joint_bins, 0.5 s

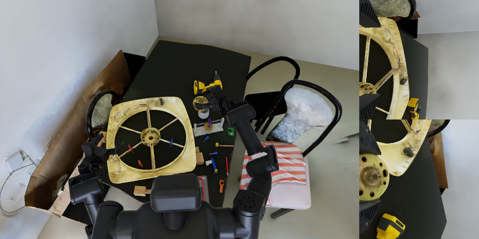R joints -57 -35 35 -76 -39 47 30, 723 -165 190, 63 57 -53, 67 -75 -1, 80. L joints 4 13 34 -143 9 63 -43, 481 329 220, 92 -28 -27, -29 -96 2, 108. Camera -105 -22 1185, 57 -1 -82, -4 -100 -2

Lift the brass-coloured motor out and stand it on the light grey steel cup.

131 131 119 137 138 124 130 93 128 128 128 128 128 128 128 255
